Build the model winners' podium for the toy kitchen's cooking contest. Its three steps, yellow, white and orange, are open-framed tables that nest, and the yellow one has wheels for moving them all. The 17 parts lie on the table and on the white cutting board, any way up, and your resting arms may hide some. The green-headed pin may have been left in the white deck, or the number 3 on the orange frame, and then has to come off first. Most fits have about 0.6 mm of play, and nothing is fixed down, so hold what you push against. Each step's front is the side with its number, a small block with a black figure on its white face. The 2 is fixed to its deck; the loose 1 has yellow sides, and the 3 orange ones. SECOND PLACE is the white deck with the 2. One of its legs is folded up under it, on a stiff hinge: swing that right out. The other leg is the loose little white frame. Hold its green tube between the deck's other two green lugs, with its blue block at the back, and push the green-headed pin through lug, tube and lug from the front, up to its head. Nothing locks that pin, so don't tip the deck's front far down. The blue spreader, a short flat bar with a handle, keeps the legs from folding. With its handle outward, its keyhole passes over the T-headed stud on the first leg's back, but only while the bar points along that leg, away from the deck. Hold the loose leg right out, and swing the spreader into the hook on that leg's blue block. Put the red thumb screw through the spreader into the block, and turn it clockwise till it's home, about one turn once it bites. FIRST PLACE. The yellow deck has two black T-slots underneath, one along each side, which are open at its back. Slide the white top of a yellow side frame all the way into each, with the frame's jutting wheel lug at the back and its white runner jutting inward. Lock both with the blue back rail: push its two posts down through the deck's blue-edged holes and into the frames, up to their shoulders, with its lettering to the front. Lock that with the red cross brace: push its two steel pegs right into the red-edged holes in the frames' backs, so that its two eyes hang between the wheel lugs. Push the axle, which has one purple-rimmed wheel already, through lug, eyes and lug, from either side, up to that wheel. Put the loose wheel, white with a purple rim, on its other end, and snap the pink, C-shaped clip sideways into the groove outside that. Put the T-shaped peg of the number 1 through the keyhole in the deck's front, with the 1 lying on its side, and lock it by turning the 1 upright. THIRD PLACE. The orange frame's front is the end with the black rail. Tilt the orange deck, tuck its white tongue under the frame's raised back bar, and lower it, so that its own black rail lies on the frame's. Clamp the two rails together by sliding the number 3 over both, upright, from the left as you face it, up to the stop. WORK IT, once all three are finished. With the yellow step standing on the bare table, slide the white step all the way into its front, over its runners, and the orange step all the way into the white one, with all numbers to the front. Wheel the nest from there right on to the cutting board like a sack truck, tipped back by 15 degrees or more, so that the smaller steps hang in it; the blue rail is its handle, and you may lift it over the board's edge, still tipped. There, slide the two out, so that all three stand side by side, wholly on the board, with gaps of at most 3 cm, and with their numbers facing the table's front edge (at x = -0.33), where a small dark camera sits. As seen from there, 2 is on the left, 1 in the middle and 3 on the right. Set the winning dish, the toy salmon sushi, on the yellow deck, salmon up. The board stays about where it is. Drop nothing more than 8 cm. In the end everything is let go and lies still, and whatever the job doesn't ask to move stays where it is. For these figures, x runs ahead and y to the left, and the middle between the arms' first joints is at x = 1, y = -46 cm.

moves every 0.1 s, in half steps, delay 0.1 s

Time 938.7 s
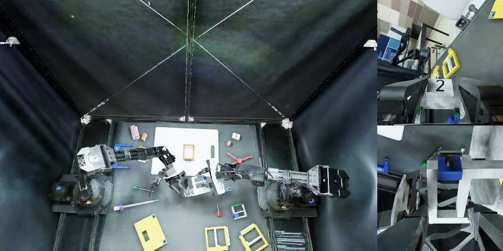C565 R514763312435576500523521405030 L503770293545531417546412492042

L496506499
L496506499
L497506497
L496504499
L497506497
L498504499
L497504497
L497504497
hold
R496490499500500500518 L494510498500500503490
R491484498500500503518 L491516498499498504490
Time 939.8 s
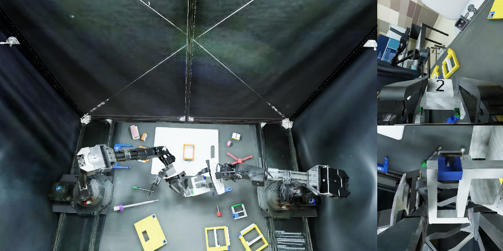C565 R514763312435576501524522405031 L502770293545532417547412491042

R491484498500502503515 L494514498
R496492505
R510494510 L506496499
R523494513498506499500 L504494501
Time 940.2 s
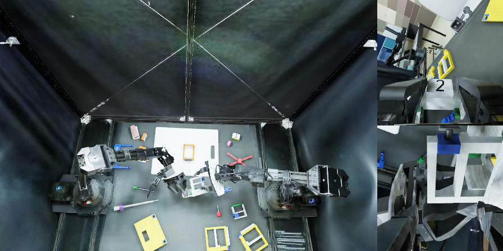C565 R513761311434576500526523406047 L500773293543534417549414491042

R537482512503500497500 L504494501
R548476511507496495500 L504496501
R555478508521478494500 L506494502
R558486508533462491500 L506494499
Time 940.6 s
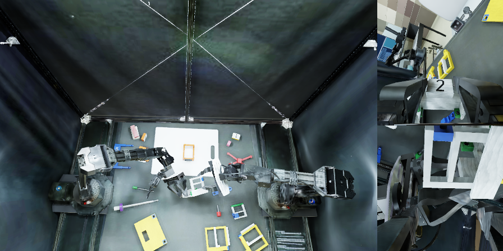C565 R518756309435576499532527409047 L500773293544534417550414491042

R560496505544448487500 L507494501
R562500504550440486500 L507494501
R562504504553434486500 L508492496505506491490
R562508504551434485500 L509490489509514482490
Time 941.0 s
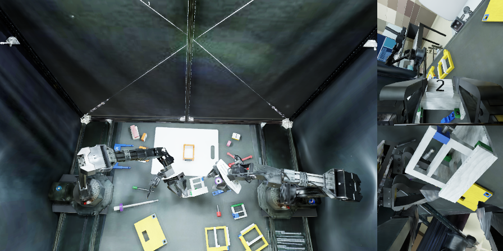C565 R526753308439579499560545433047 L500773293544534417550414491042

R561508508548438485500 L505496478522530466490
R558508508545440485500 L501502470534542455490
R545510508531456487500 L494514459540554447490
R532510511520474491500 L492518460541560443490
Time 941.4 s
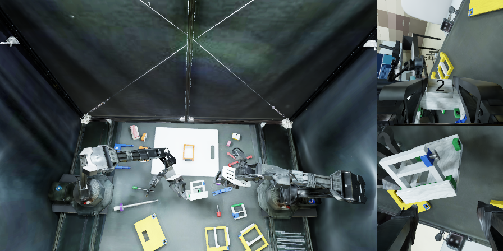C565 R536751306446584499583554488047 L499775290535540415529409469042

R520512511509490495500 L489520460539564442490
R511512512 L486522466538566441490
R506514512 L487522471535568441490
R504514511499506494500 L489522473534570442490
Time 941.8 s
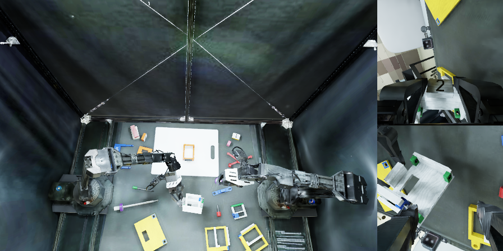C565 R538751306447585499585553500047 L496781285517552416480419446042

R503514513498506496500 L489522478530570444490
R501510511500506497500 L488522480528572443490
R501510511498506499500 L489524486526576446490
R501512511500506497500 L490522487526578446490
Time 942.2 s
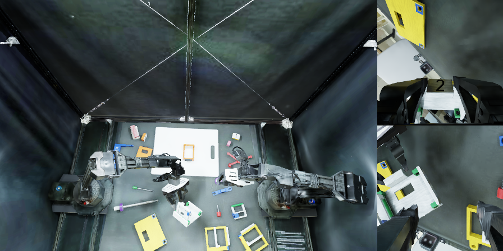C565 R539751306448585499585552501047 L493786283503563422438440449042

R501510511497508497500 L492522491522580448490
R501512511497506497500 L494520495520580450490
R501510511498506499500 L497522500518582453490
R500510513498508499500 L499518504516584451490
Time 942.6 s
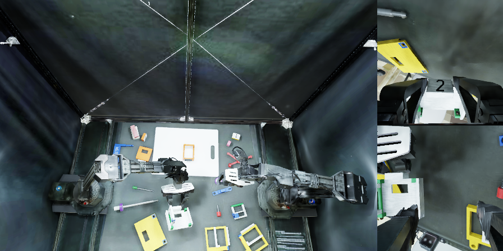C565 R539751306448585499585552501047 L490793283488575436405473487042

R501512511500506497500 L502518507515586456490
R501510511498508499500 L504518508514586457490
R501512511497508497500 L507516511513588462490
R501512511497506497500 L510514513512590463490
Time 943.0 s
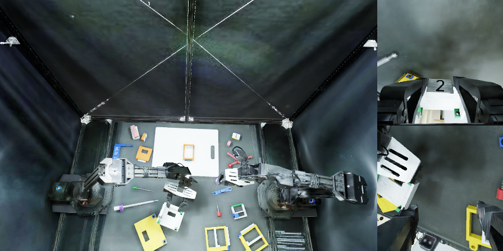C565 R539751306448585500585552501047 L488798285478585452407497537042

R501512511498506499500 L515510517512592466490
R501512511498506499500 L519508518511592468490
R501510511500506497500 L525504517510592472490
R503512513498506496500 L528502523510592475490
